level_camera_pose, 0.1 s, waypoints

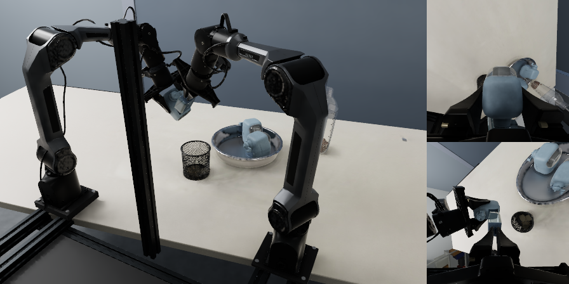R -69 393 932, -32 77 55, 68 59 -44, 3. L -120 453 1017, 35 93 13, 74 -36 57, 60. Camera 649, 0 50 86, 100 0 0
R483598483468577555568559456003 L470613504535593513574464557060

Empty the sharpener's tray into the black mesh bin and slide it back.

R483598483468577555568559457000 L470613504536592514573463557019
